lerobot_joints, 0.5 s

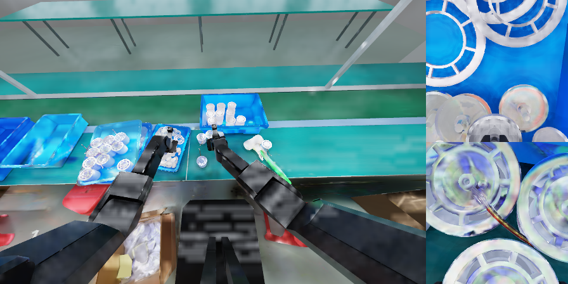R joints -20 -5 41 -57 -18 -27 39, 581 16 55, 56 11 -82, 18 -98 -1, 59. L joints 14 -16 -13 66 19 -1 -62, 546 272 44, 25 -2 -97, -9 -100 0, 5. Torso joints 0. Base. Camera 215 24 692, 50 1 -87, -1 -100 -1
{"right_j1.pos": -19.8, "right_j2.pos": -5.0, "right_j3.pos": 41.2, "right_j4.pos": -56.9, "right_j5.pos": -17.7, "right_j6.pos": -26.5, "right_j7.pos": 38.6, "right_grip.pos": 59, "left_j1.pos": 13.9, "left_j2.pos": -16.4, "left_j3.pos": -12.8, "left_j4.pos": 65.8, "left_j5.pos": 19.1, "left_j6.pos": -0.7, "left_j7.pos": -62.4, "left_grip.pos": 5, "t1.pos": 0.0, "forward.pos": 0.0, "left.pos": 0.0, "turn_left.pos": 0.0}

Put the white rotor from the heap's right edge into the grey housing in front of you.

{"right_j1.pos": -19.6, "right_j2.pos": -4.9, "right_j3.pos": 41.3, "right_j4.pos": -58.7, "right_j5.pos": -17.3, "right_j6.pos": -27.7, "right_j7.pos": 40.6, "right_grip.pos": 50, "left_j1.pos": 13.9, "left_j2.pos": -16.4, "left_j3.pos": -12.8, "left_j4.pos": 67.9, "left_j5.pos": 19.1, "left_j6.pos": 0.0, "left_j7.pos": -65.5, "left_grip.pos": 0, "t1.pos": 0.0, "forward.pos": -0.2, "left.pos": 0.0, "turn_left.pos": 0.0}
